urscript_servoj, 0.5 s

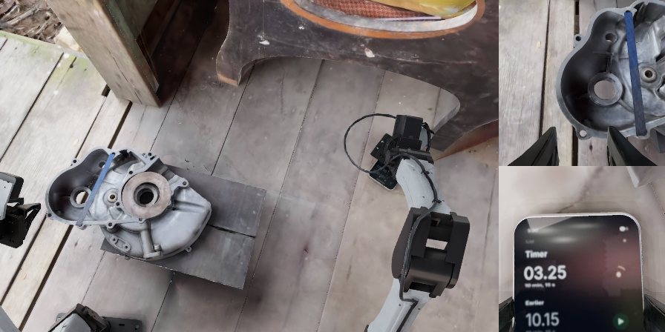R joints -6 125 86 -26 13 25, 497 -399 14, 40 -27 -88, -56 -83 0, 78. L joints 47 66 72 -72 35 52, 233 419 247, 64 -14 -75, -22 -98 0, 35. Camera 62 -40 1057, 34 3 -94, 9 -100 0
servoj([-0.1053, 2.1798, 1.5095, -0.4506, 0.2243, 0.4408]) # right
rq_move(52) # right
servoj([0.8238, 1.1575, 1.2496, -1.2488, 0.6077, 0.9157]) # left
rq_move(165) # left

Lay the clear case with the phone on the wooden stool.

servoj([-0.0984, 2.0966, 1.4535, -0.5134, 0.2171, 0.4396]) # right
rq_move(79) # right
rq_move(164) # left
